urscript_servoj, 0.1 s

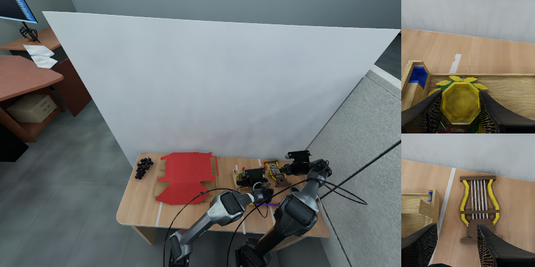R joints -42 105 -90 27 63 -62, 383 -369 173, 51 12 -85, 21 -98 -1, 44. L joints -63 130 -92 61 58 -108, 386 -177 56, 75 19 -63, 23 -97 -2, 40. Camera -120 79 924, 69 3 -72, 8 -100 3
servoj([-0.7353, 1.8392, -1.5718, 0.4781, 1.0951, -1.0755]) # right
rq_move(142) # right
servoj([-1.0923, 2.2704, -1.6004, 1.0640, 1.0181, -1.8852]) # left
rq_move(153) # left

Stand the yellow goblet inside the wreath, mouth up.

rq_move(139) # right
servoj([-1.0836, 2.2794, -1.5988, 1.0638, 1.0034, -1.8845]) # left
rq_move(186) # left
